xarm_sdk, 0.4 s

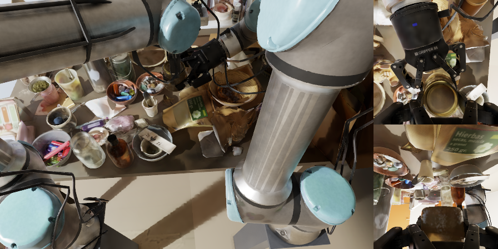R 387 -1 182, -32 88 -35, -94 -34 0, 66. L 387 -6 229, 0 0 -100, -100 -4 0, 64. Camera -123 -10 724, 53 -3 -85, -8 -100 -1
right.set_servo_cartesian([387.0, -1.2, 181.6, 179.2, 69.7, -71.0])
right.set_gripper_position(643)
left.set_servo_cartesian([387.0, -5.5, 229.2, -179.8, 0.1, -87.5])
left.set_gripper_position(619)

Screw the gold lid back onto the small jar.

right.set_servo_cartesian([387.2, -1.2, 181.7, 179.2, 69.7, -71.0])
right.set_gripper_position(252)
left.set_servo_cartesian([386.2, -5.3, 229.1, -179.8, 0.1, -118.4])
left.set_gripper_position(229)
